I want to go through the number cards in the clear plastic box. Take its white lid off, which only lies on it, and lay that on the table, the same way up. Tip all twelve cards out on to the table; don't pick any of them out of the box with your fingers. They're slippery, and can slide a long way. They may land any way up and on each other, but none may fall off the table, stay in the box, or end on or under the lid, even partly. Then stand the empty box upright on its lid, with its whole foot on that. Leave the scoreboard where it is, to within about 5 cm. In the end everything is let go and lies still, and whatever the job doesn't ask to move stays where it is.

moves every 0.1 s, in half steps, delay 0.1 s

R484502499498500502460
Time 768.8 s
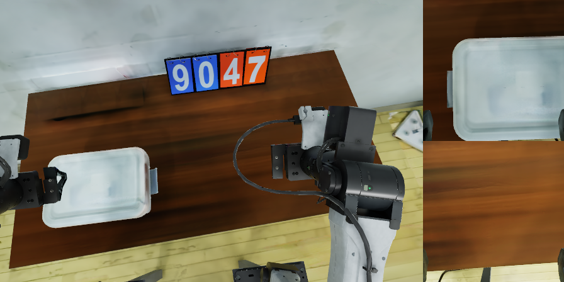C568 R546635300494588547600501510098 L409635286496588548600500510098

R468506498496500504460
R428514494492500508471
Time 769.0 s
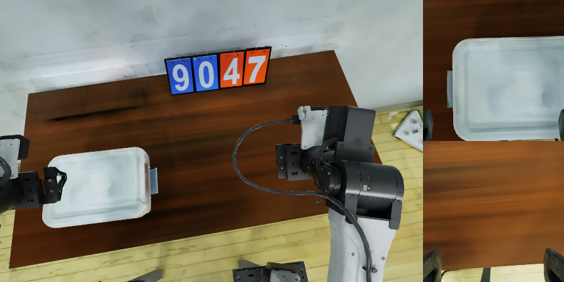C568 R546635300494588547599501510077 L409635286496588548600500510098

R396522491487502511488
R374530488481504515494
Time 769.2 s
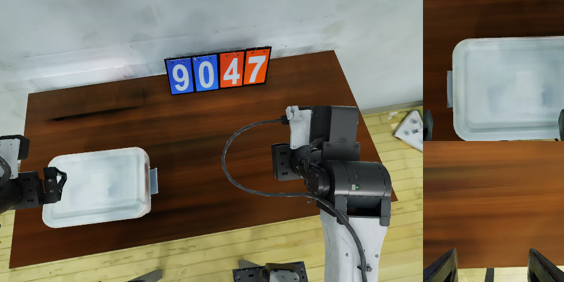C568 R538635300490588546599503515051 L409635286496588548600500510098

R368534488479510515500
R366536487477514515500
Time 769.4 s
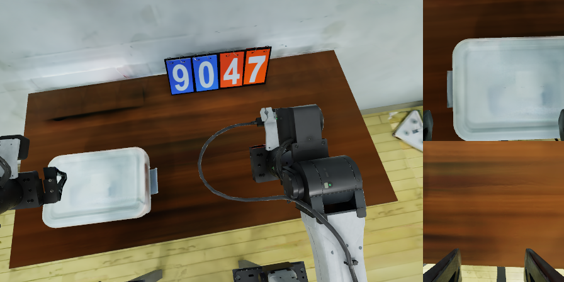C568 R529636299486589543598506518048 L409635286496588548600500510098

R364534489479516517500
R364528493481516517500
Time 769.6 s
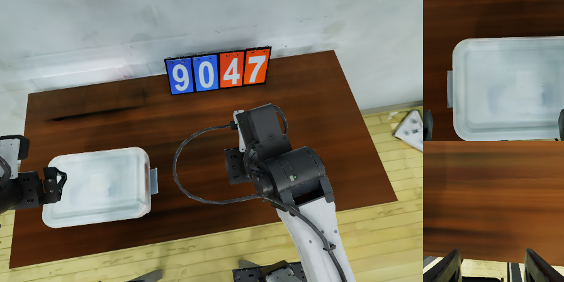C568 R513641297482592534597512520048 L409635286496588548600500510098

R360520495485516519500
R358514497485514519500
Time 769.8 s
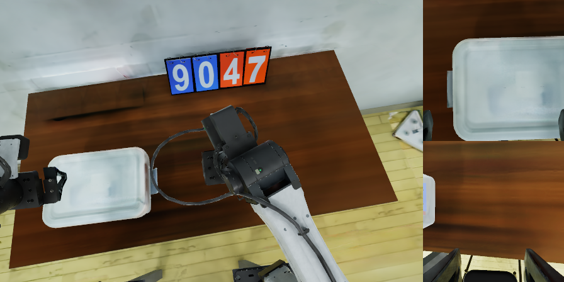C568 R501645296479593529597516519048 L409635286496588548600500510098

R356512495485512519500
R352512495485510521500
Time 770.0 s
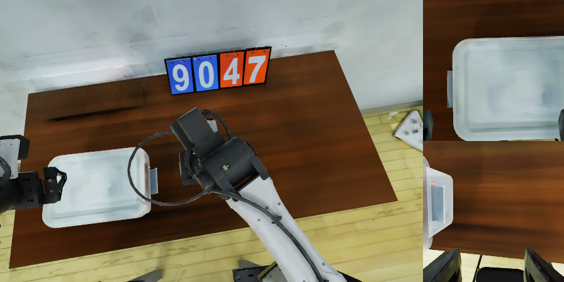C568 R489647296476594525596520517048 L409635286496588548600500510098

R350514493483510521500
R364512491483508521500
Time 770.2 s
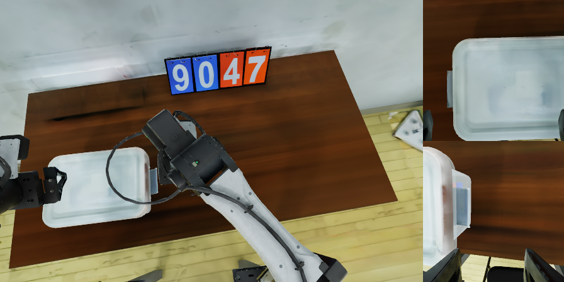C568 R477649295473594522596524516048 L409635286496588548600500510098

R376510490483508519500
R410502492487506517500
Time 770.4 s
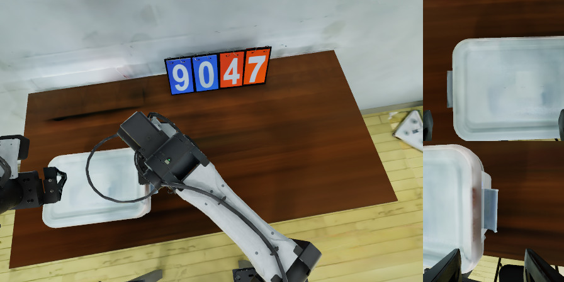C568 R466652295470594518595528514048 L409635286496588548600500510098

R434496493491504516500
R462490494493504512500
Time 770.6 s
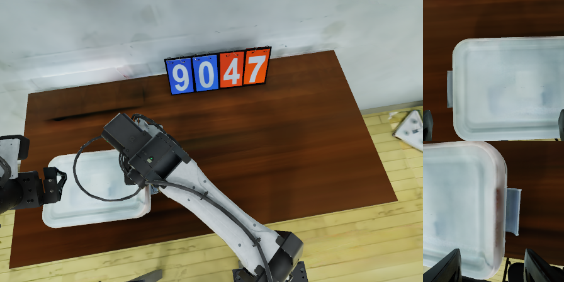C568 R459653294468593515594531513048 L409635286496588548600500510098

R476486497498504508500
R484488497498502506500
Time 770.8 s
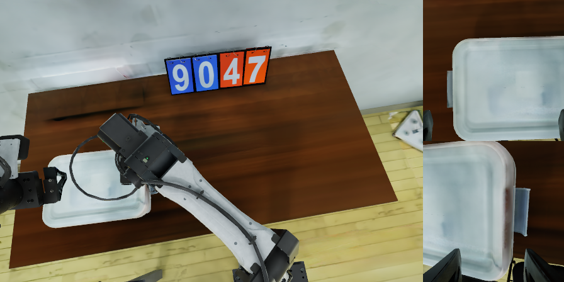C568 R457653294466593515594532511048 L409635286496588548600500510098

R486492497
R488494497
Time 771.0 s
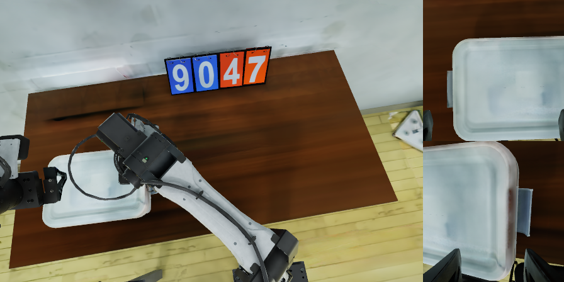C568 R457652294466593515594533511048 L409635286496588548600500510098

R490494498
R492494496
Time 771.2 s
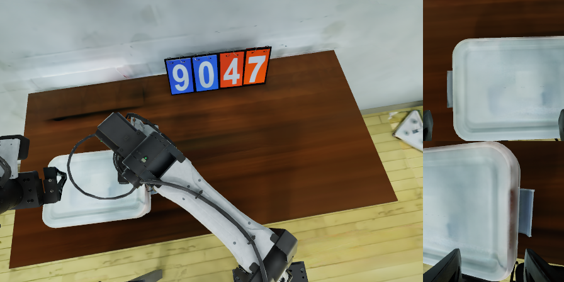C568 R456652294465593515594534511048 L409635286496588548600500510098

R494496496
R496498498
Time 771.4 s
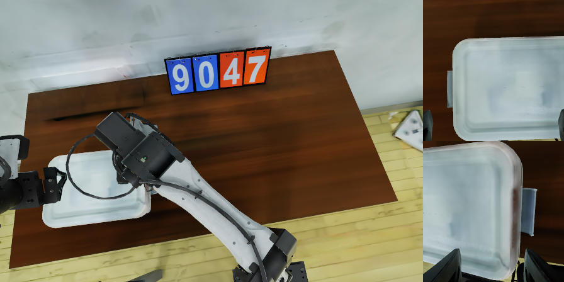C568 R455652294464592514593534511048 L409635286496588548600500510098

hold
hold
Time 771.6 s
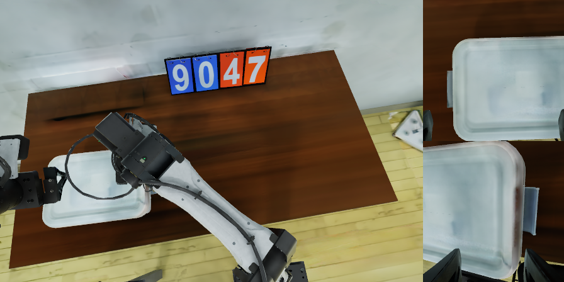C568 R455652294464592514593535511048 L409635286496588548600500510098

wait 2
R502520502
R502542502
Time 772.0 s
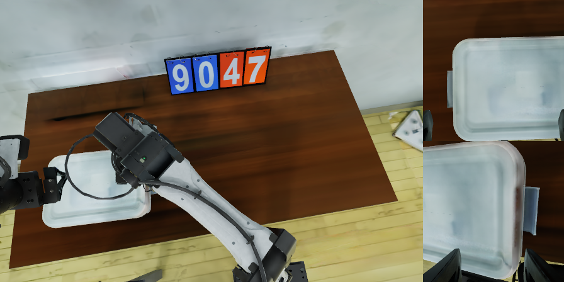C568 R455652294464592514593535511048 L409635286496588548600500510098

R508572498
R514580493498502498500
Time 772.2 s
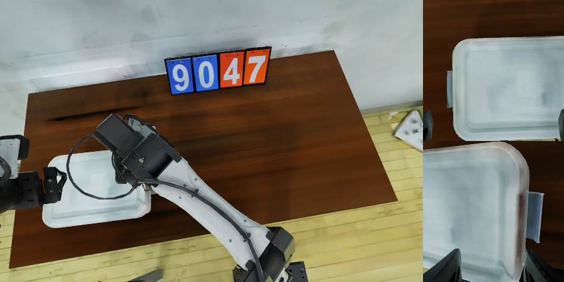C568 R454655295463592515593535511048 L409635286496588548600500510098

R518566493
R518550493
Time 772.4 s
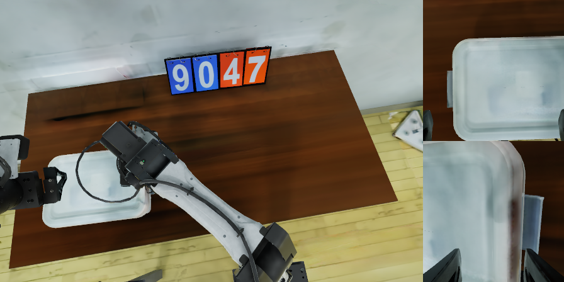C568 R453666295465593513594534510048 L409635286496588548600500510098

R516542493
R514530493
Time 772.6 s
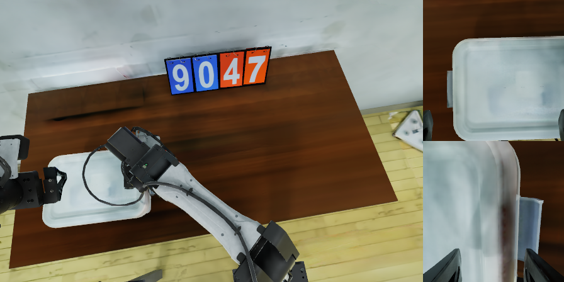C568 R454671295465593513594534510048 L409635286496588548600500510098

R514518493
R516514493
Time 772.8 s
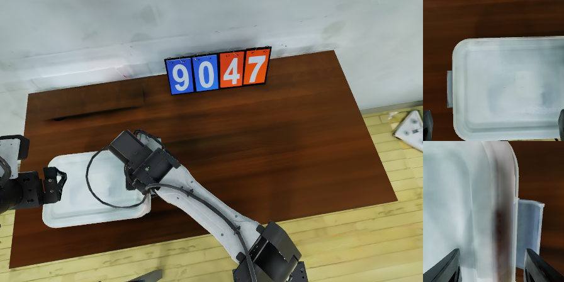C568 R454673295464592514593535510048 L409635286496588548600500510098

R516512493
R516512493500502498460
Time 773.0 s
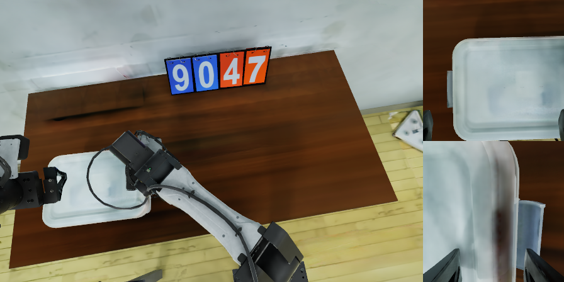C568 R453673295463592515593536511048 L409635286496588548600500510098

R516512493500500498460
R522520493498502494474
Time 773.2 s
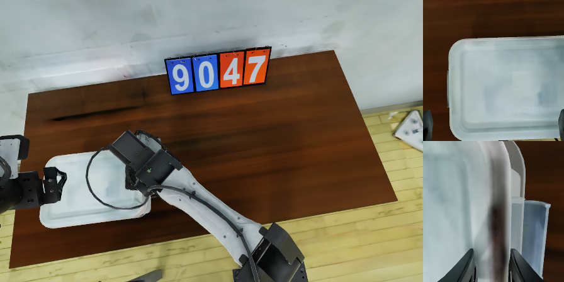C568 R453672295461591515592538511025 L409635286496588548600500510098

R522520493498502494477
R518520495498500492477
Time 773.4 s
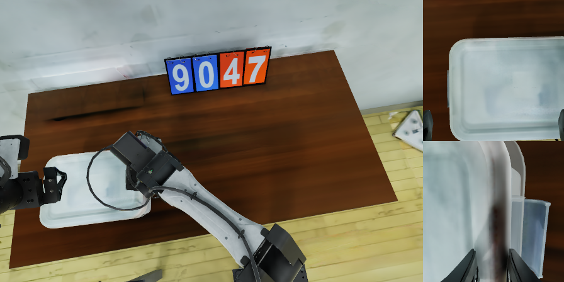C568 R453672294460591515592539510023 L409635286496588548600500510098

R514518495498500492477
R514502497498500492490
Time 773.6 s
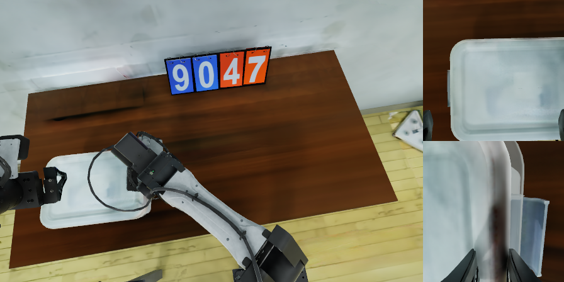C568 R453672294460591515592539510023 L409635286496588548600500510098

R512482499498500494490
R510454498
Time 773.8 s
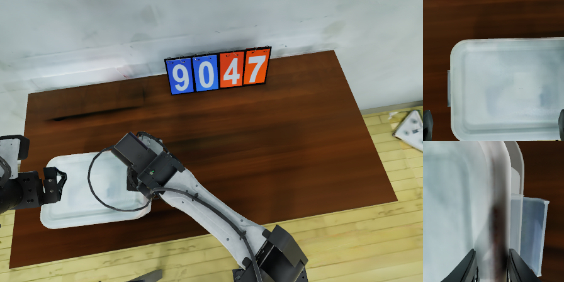C568 R454672294460591515592538510023 L409635286496588548600500510098

R502428504
R487434513508500504490
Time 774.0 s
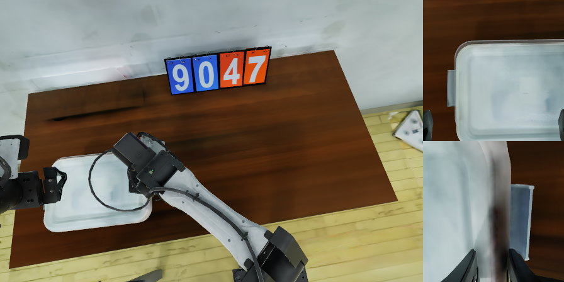C568 R456671292465593512593534509023 L409635286496588548600500510098

R477448521511500511490
R477462519509500510490
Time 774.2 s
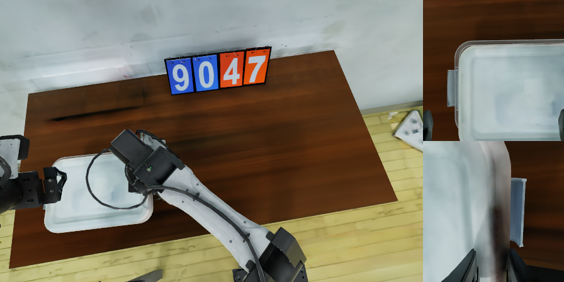C568 R458668291468594510595531508023 L409635286496588548600500510098

R479464517507498510490
R479462517507498512490
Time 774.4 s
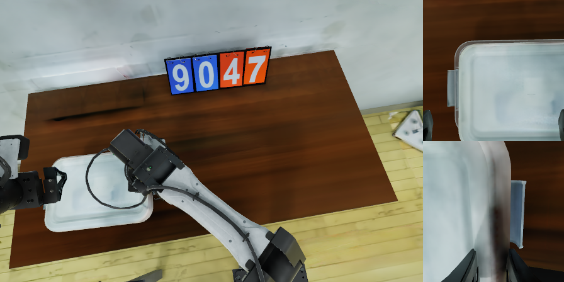C568 R458668292468594511595531508023 L409635286496588548600500510098

R477460515509498512490
R481466511507500510490
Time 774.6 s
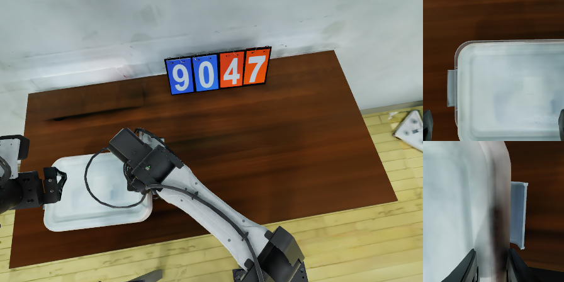C568 R457667292468594511595531509023 L409635286496588548600500510098

R488478507506500508490
R494488506
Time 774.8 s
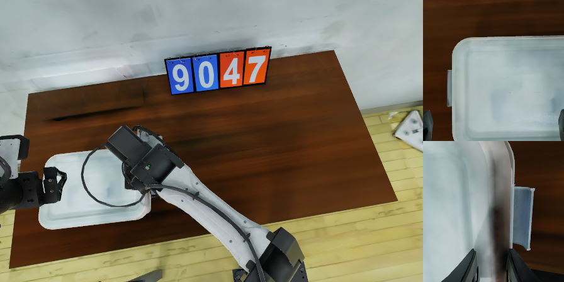C568 R456664293465593513594534510023 L409635286496588548600500510098

R498492502
R500494500
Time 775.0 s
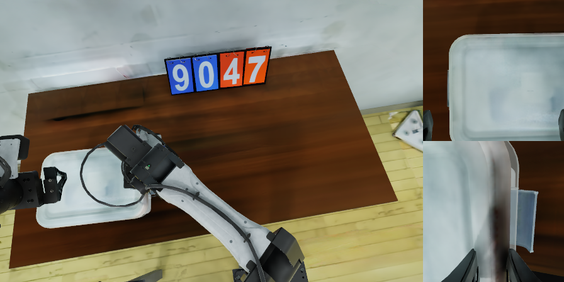C568 R455664294464592514593534510023 L409635286496588548600500510098

R500494500
R500494500
R500494500
R500494500
R500494500
R500494498
R500494500
R500494498
R500494500
R518496501
R536496502500502500490
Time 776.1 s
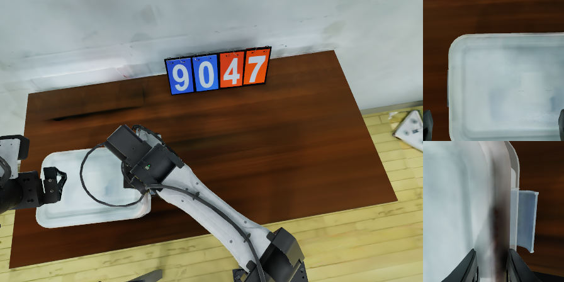C568 R455664294464592514593535510023 L409635286496588548600500510098

R586500508500506500490
R628512508496508498490
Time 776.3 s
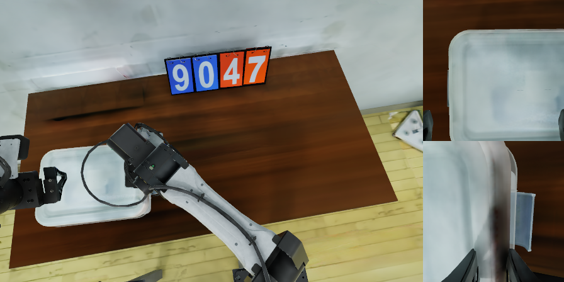C568 R458661295463591516593536510023 L409635286496588548600500510098

R656520510494508496490
R660520508494506496490
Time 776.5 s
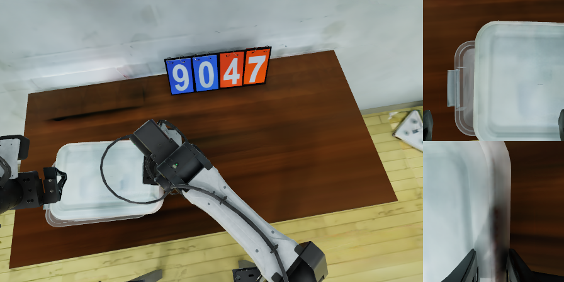C568 R466661296463591518593536507023 L409635286496588548600500510098

R660524504494502496490
R658528500492500496490
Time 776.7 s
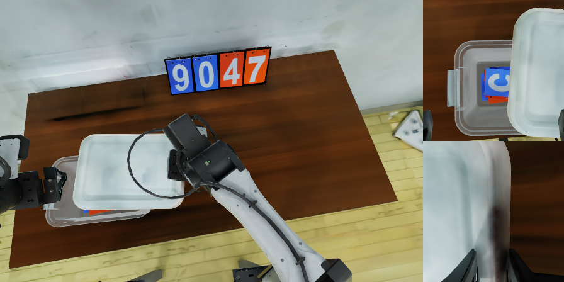C568 R480660299464591521593537502023 L409635286496588548600500510098

R656528498490498496490
R652528497490496498490
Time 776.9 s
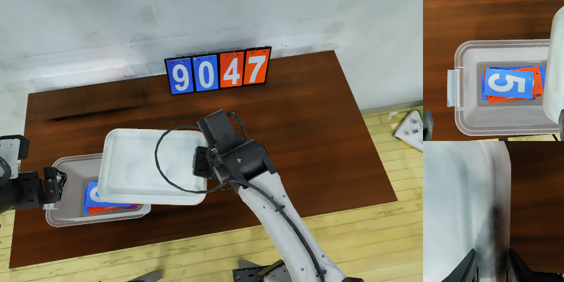C568 R498660301466591523594535497023 L409635286496588548600500510098

R648528499492496500490
R646528497492494502490
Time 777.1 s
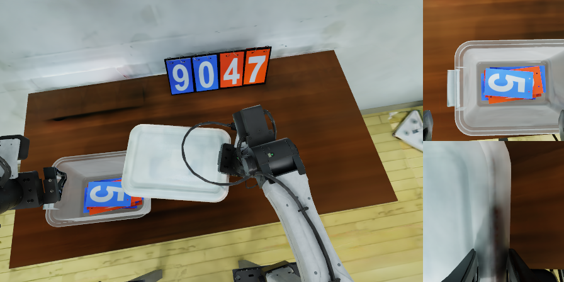C568 R513660302468592524594534493023 L409635286496588548600500510098

R642534497492492504490
R638540499494492504490
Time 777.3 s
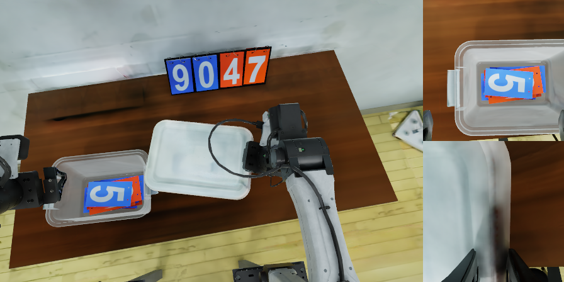C568 R527660303470592524594533489023 L409635286496588548600500510098

R632562504494490506490 L494508500502500500460
R628582506492492506490 L490518502504500500460
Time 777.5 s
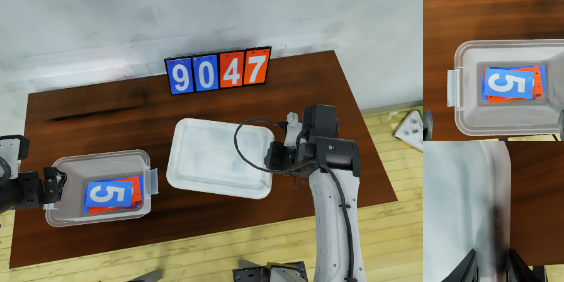C568 R538661304471592526594532488023 L409635286496588548600500510098

R618604506492492508490 L478540503512500501464
R608622503492492510490 L466552498518500501482
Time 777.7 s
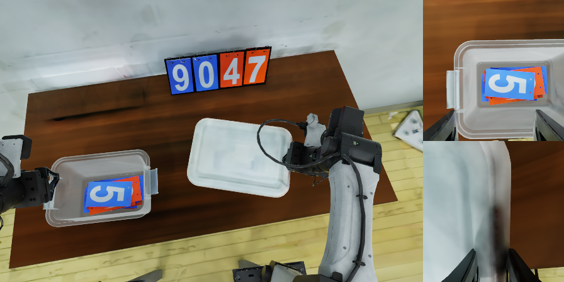C568 R554667306474593527594531486023 L408638287495588548599500511055

R596638497489492511490 L462564494522502499491
R592642493487494513490 L464572496524504497500
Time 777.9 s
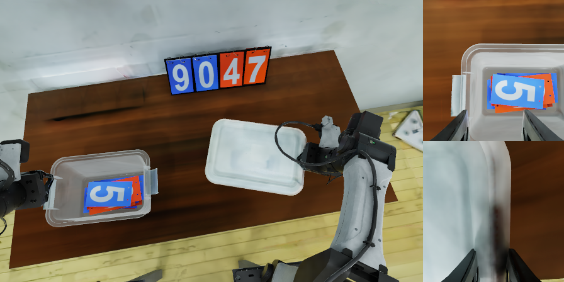C568 R565674308475593528594530485023 L403643287493585552599500513042

R585646488489496515490 L466578496524506497500
R581650488489498515490 L468578498524508497500
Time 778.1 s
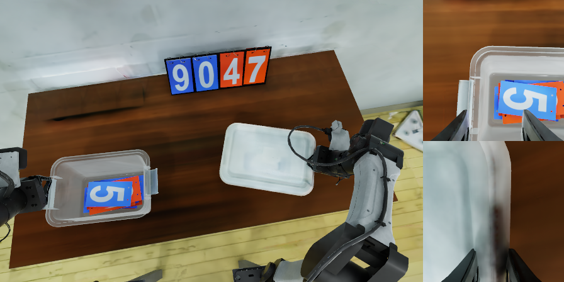C568 R573682309476593527594529485023 L400649288491582556599500515042

R539632482489496515490 L474566499522510497500
R501612478489496517490 L480554499522510497500
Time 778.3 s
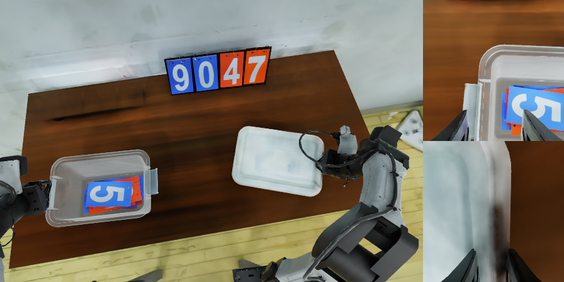C568 R583692310476593528594529484023 L395656288491579561599500516042

R477578479491496516490 L492534502518510497500
R473564477491498518490 L500518502514510497500
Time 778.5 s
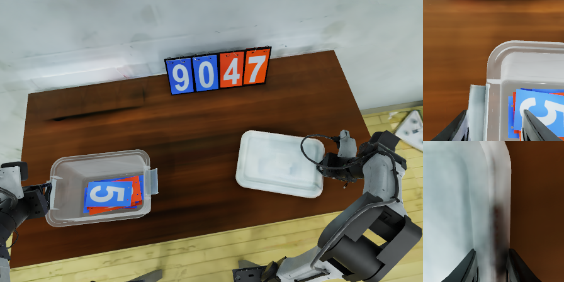C568 R587700311476593527595529485023 L392664287491575565599498516042

R471552475489498517490 L506500502512508499500
R471548475489500517490 L506494502510506500500
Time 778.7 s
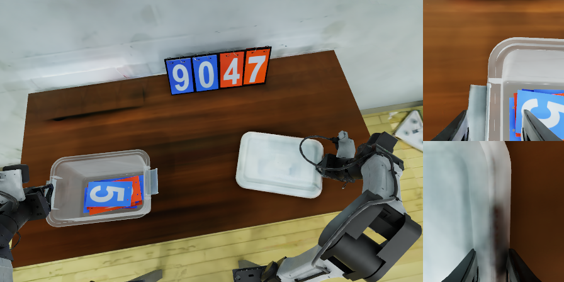C568 R587702311476593528595529485023 L391666287493574567599497514042

R473544475489500517490 L506490500508506500500
R473544475489500515490 L504490500506506500500
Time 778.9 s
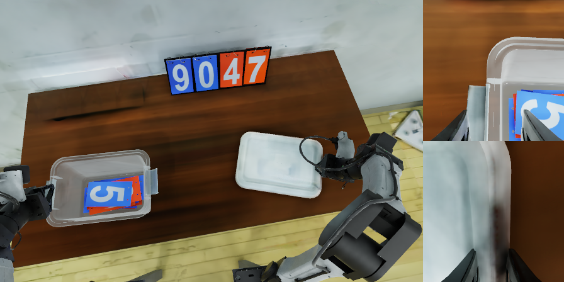C568 R587702311476593528595529485023 L391666288493574567599496514042

R473542475489500515490 L504490500506504500500
R475542473489500515490 L504490500506504500500
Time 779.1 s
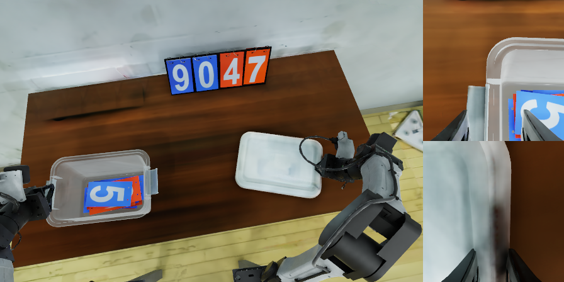C568 R586702311475593528594530485023 L392666288494573568599496513042

R481534477489500513490 L502490500506504500500
R489520485494500508490 L502494500
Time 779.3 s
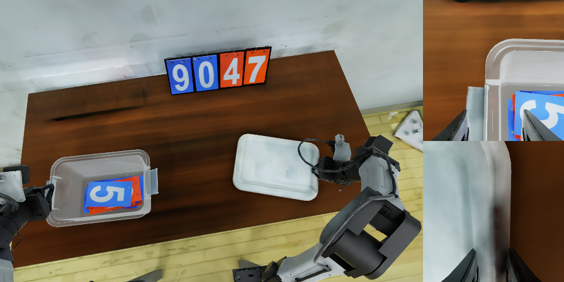C568 R584706309471592525593533484023 L392665288494573569599496513042

R494508492
R494504494
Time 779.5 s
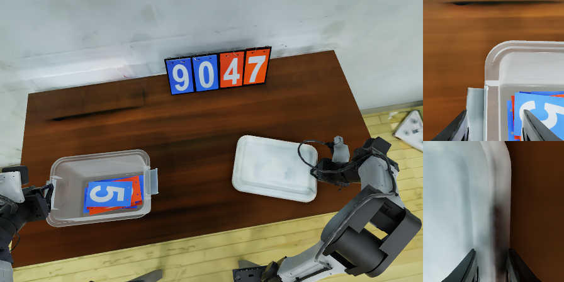C568 R584707308470592524593534484023 L392665288495572569599496512042

R494504494
R496504496
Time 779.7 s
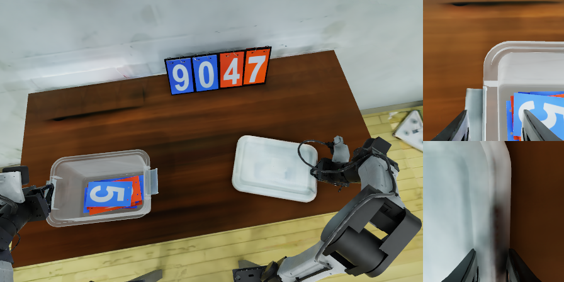C568 R584707308470592524593534484023 L392665288495572570599496511042

R496504496
R498504498
